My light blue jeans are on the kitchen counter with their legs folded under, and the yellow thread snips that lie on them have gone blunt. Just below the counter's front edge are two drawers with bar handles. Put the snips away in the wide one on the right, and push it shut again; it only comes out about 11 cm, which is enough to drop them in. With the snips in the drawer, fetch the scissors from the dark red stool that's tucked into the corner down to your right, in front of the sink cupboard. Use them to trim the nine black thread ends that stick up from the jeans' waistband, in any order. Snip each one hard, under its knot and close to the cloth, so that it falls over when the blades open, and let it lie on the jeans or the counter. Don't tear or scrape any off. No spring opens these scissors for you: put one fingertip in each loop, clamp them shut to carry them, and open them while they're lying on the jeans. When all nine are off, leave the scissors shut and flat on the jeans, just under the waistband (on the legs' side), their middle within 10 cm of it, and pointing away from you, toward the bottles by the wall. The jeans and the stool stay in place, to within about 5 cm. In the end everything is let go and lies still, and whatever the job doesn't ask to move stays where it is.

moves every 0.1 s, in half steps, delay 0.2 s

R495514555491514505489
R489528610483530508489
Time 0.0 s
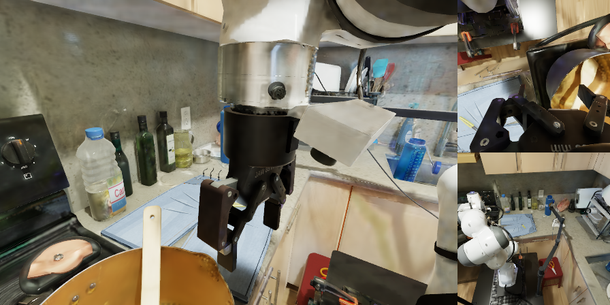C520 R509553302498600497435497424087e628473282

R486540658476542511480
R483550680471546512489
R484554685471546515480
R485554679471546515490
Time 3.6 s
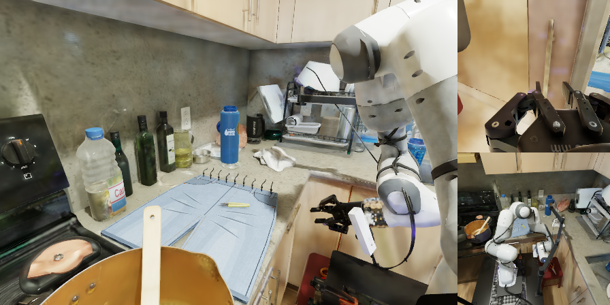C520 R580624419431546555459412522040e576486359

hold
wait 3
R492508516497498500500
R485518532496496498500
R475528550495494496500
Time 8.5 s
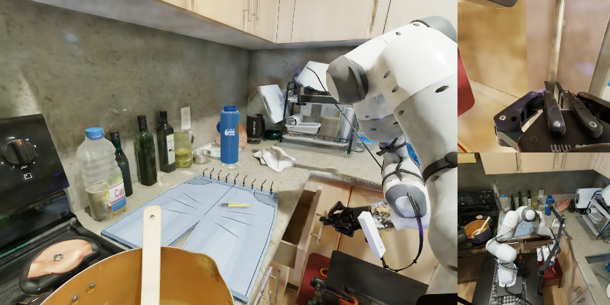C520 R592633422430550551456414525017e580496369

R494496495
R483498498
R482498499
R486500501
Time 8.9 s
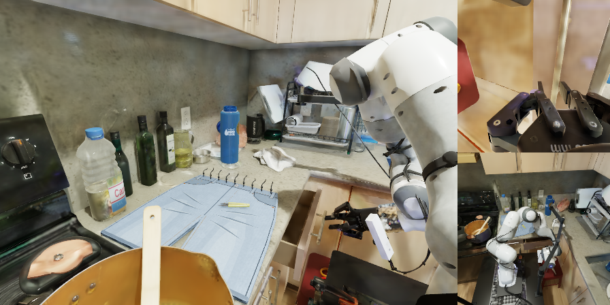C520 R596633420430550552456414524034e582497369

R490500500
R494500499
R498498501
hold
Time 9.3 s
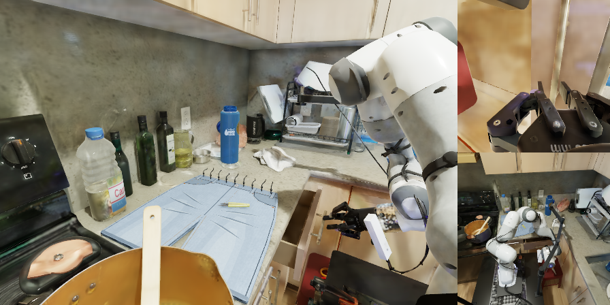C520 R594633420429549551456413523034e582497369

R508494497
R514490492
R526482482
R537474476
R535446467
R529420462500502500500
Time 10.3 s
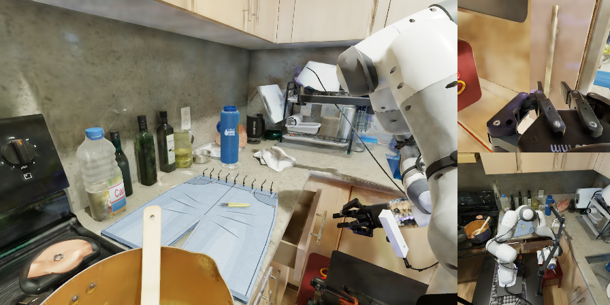C520 R599624414430553548452415523038e583489362

R331366465477490490500
R318360475475486491500e701414247
R303348494478484494500
R295336513482482496500
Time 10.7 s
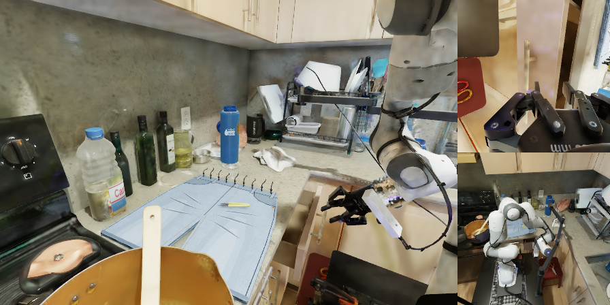C520 R583615406437570532437429531043e586469335

R315352517484488489500
R346392504477492477500
R371434504476500466500
R386462510477504457500
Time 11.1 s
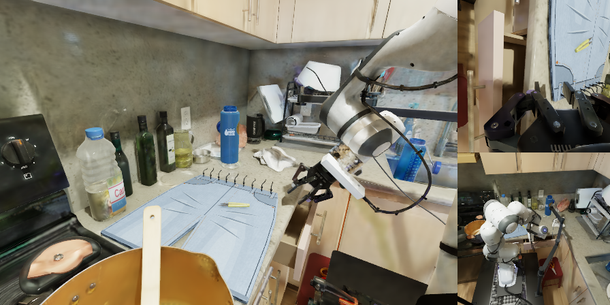C520 R552595405438577514428437530043e602463315

R400484522481512449500
R412500530484518444500
R417510537486522440500
R420516540488522439500
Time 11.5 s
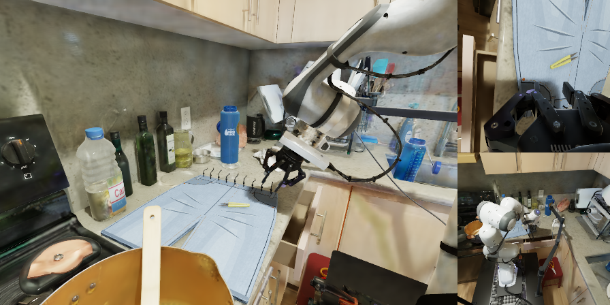C520 R533586404455589504416457532043e598463312

R418518541488524439500
R418516544488524439500
R443516537490520455500
R465516530493516472500
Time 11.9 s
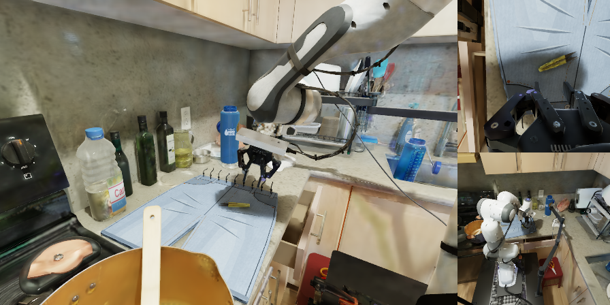C520 R520585407484599503409484539043e586463317

R489518521495512484500
R504512512495510491500
R506508505495508494500
R507504502495508494500
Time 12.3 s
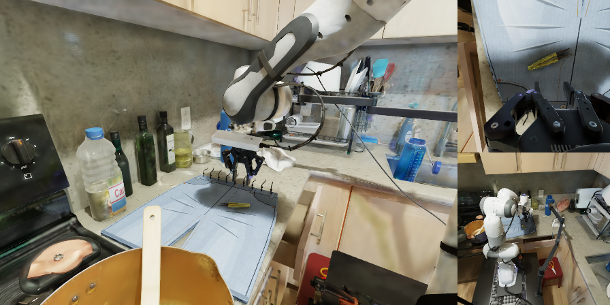C520 R513587411497600502410497543043e577466323

R505504504496506495500
R502504503
R501504502
hold
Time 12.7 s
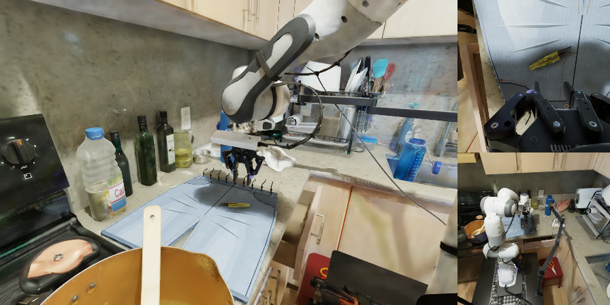C520 R514587411500600500411499546043e576466324

hold
hold
hold
hold
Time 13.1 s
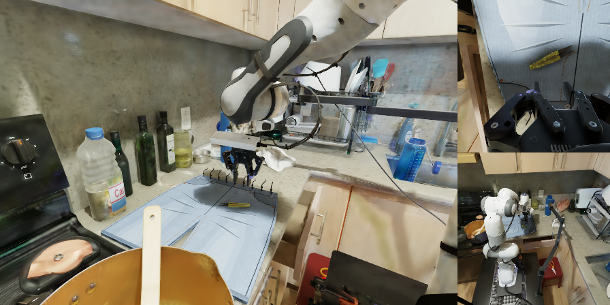C520 R514588412500600500412500547043e575467325

R498504494500518500500
R497510490500538500500
R496516485500552500500
R495520481500558500500
R494522479501560502500
R494524479501562502500
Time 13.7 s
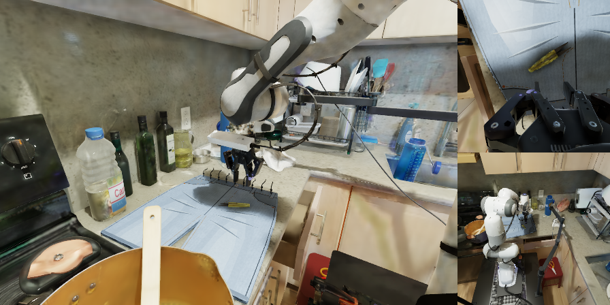C520 R514588411501600499422501562043e575467325

R494524479502564503500
R494524482504564502500
R491526482505564504500
R491526482505564504500
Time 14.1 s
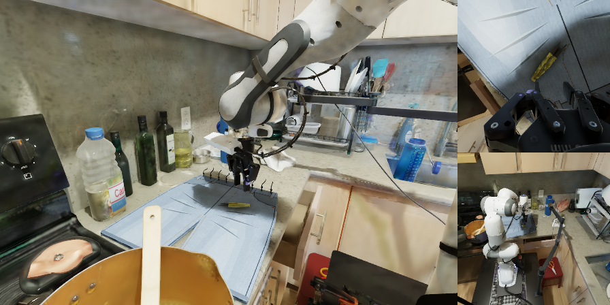C520 R514591408502600498446502584043e574467325

R492526483505564504500
R492524483505564504500
R493530485504556505500
R492534486504550505500
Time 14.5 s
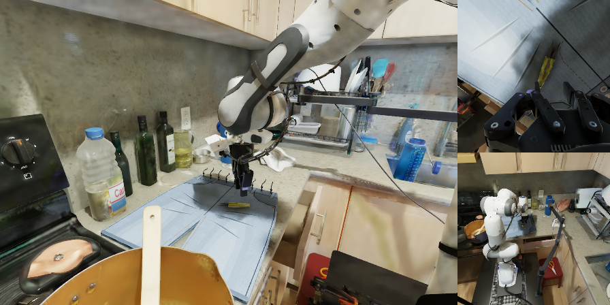C520 R513594406502600498477502597043e573467325

R493548491504534505500
R492558493504520505500
R492554493502510506500
R491544495502506506500
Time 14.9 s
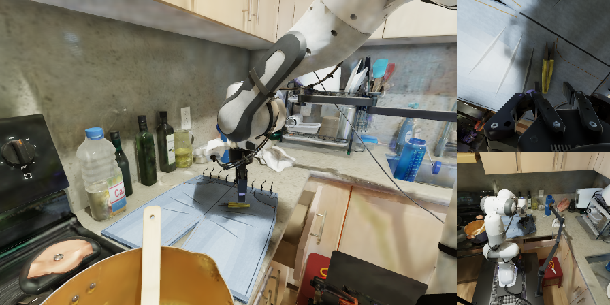C520 R513598405503600499499501600043e571468326

R491534495502504506500
R489526496503504508500
R488518494502504509500
R489512493502504509500
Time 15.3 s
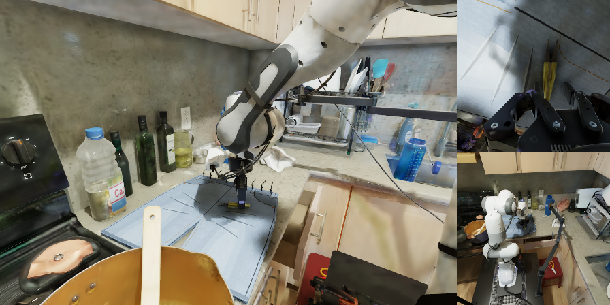C520 R513604405503600499501501600043e568469328

R489508493501502507500
R492508493502502506500
R492508493502502506500
R492508493502502506500
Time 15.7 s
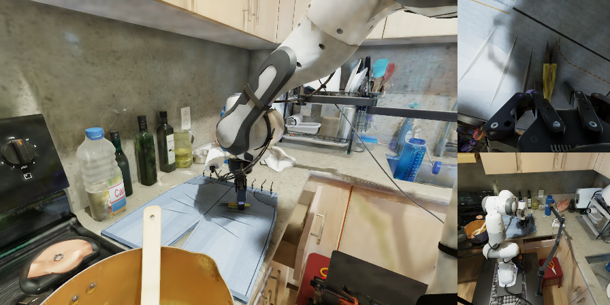C520 R513605405503600499502501600043e568470328

R492508493502502506500
R495508491
R498508491
R498508491
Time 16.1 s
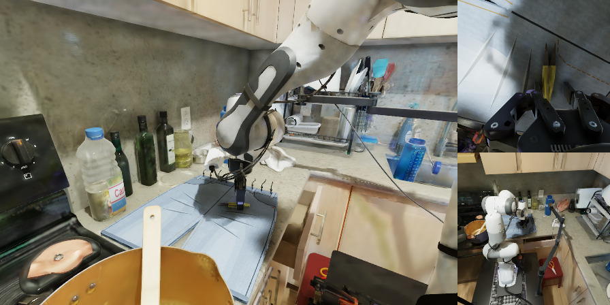C520 R512605405501600500504500600044e567470328

R498508491
R498508491
R498508491
R498498491
R498490491
R498490491498498501494
R499490493498498501494
R502492493498498501479
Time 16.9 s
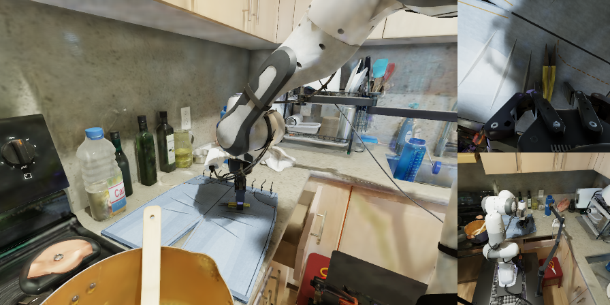C520 R512605405501600500504500600043e568469328

R504494495498498501484
R504494495498498501465
R505496496498498501475
R505496496500498500478
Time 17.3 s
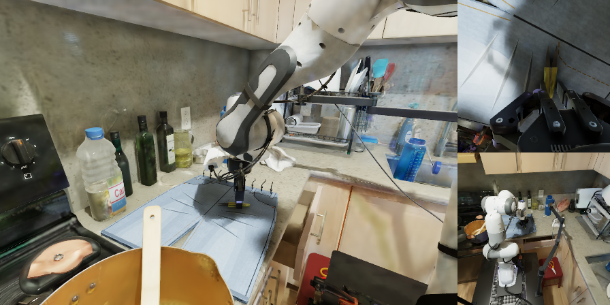C520 R511604405500600500504500600023e568469327

R505496496500498500485
R505496496500498500486
R505496496500498500486
R503496498
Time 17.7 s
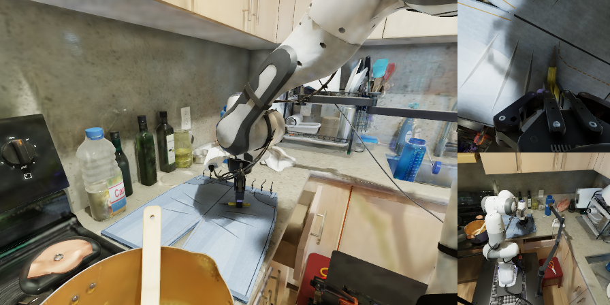C520 R511604405500600500504500600014e568469327

hold
R498496501
R497496502
R501466502
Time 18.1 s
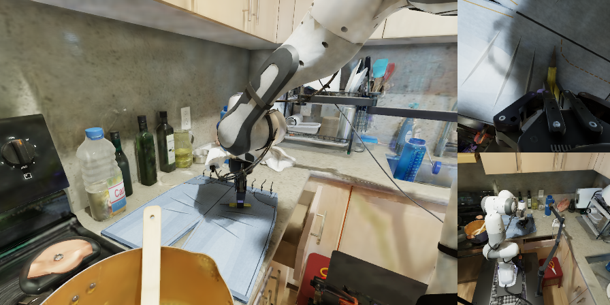C520 R512604404500600500503500600014e569469327

R507438499
R526430500504490502490
R542432502507482502490
R566456504511470504490
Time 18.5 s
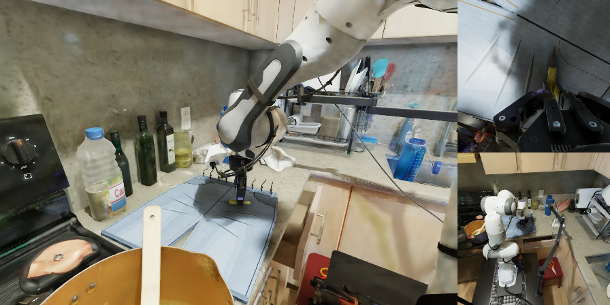C520 R512601404499600501502499600014e571468326

R584478503512460506490
R592494507516456508490
R593500511517454509490
R591500513520454510490
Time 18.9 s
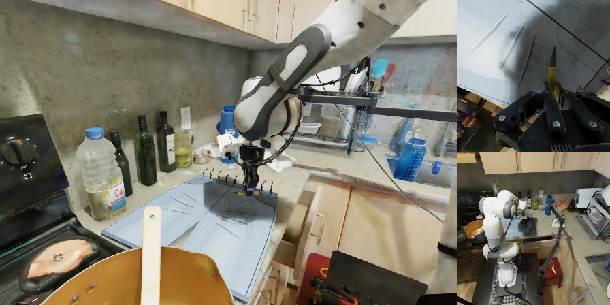C520 R520594406496600505487495599014e580465321

R588498512520452510490
R587496514521452511490
R588494515521452511490
R585492515520452512490
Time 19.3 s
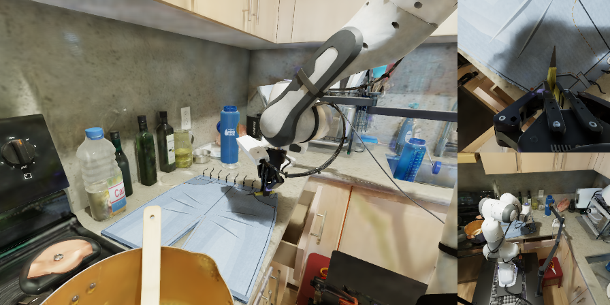C520 R534595408489599511464486592014e589463318

R585492515520454512490
R581492516520454512490
R578492515520454512490
R575490518519452515490
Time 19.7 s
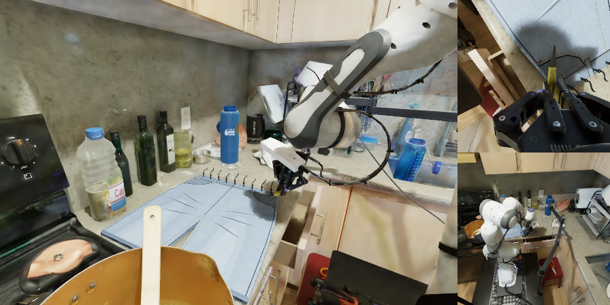C520 R548595410481597516444476579014e598463315

R573490519519452515490
R572494520519456515490
R568500523520458512490
R554526521516470511490
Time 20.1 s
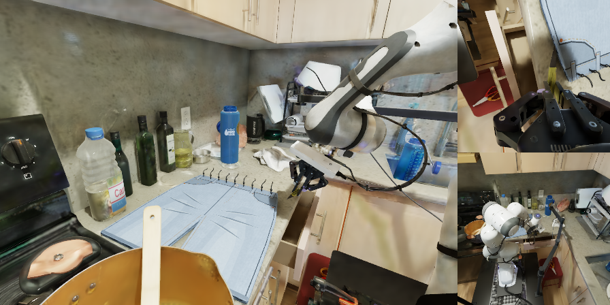C520 R561596411471594518428466560014e608464313

R541552524513480507490
R524570527510490503490
R515580532509496498490
R502570539508498497490
